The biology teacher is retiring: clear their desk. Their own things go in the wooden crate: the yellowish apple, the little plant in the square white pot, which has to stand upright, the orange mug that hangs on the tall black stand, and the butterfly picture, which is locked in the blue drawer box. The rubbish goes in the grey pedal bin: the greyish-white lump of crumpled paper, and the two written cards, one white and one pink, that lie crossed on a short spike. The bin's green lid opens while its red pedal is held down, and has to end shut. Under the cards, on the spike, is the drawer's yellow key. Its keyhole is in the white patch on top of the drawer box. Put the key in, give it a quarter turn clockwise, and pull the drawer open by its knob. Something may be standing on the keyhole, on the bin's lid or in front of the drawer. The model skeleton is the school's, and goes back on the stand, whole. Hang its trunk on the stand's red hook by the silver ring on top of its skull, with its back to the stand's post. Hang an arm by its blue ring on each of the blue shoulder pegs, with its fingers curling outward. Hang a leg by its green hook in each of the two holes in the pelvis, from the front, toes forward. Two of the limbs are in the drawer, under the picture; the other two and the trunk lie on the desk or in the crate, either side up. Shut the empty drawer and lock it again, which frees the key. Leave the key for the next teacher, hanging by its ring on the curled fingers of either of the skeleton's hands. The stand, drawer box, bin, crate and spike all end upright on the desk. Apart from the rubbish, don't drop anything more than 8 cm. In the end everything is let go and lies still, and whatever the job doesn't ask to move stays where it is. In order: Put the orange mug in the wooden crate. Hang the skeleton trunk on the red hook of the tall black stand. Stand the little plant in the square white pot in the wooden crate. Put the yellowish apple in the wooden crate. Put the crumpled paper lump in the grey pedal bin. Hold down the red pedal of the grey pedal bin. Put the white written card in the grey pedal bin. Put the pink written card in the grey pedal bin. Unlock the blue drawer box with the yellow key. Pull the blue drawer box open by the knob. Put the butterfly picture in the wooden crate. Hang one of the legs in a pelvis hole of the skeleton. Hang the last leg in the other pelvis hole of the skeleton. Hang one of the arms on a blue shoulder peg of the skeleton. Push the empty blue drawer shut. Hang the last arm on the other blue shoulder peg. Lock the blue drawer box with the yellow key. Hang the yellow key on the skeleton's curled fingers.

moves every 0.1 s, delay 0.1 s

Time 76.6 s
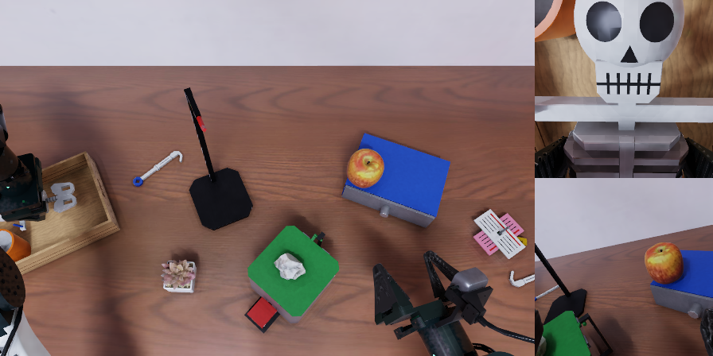C564 R548656295469508595590536526096 L390686330492600497469500595054

hold
L519494498502507505490
L538487497505513510490
L555480493508520518490
L564477491509525524490
L564478485508526529490
L561479482508526533490
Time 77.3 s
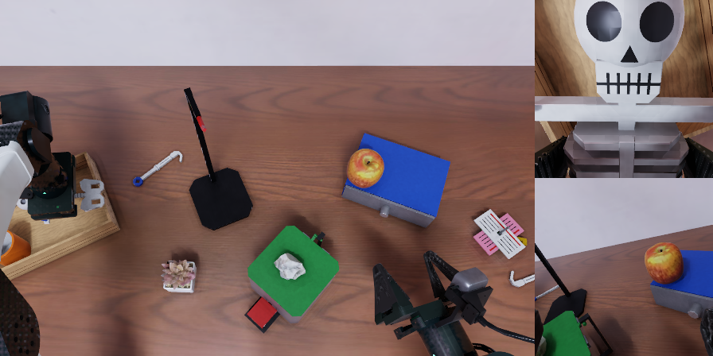C564 R548656295469508595590536526096 L415675328472593521500478597054

L558479483509526536490
L556478484510526537490
L555477486511525539490
L554475487512525540490
L554473488513524541490
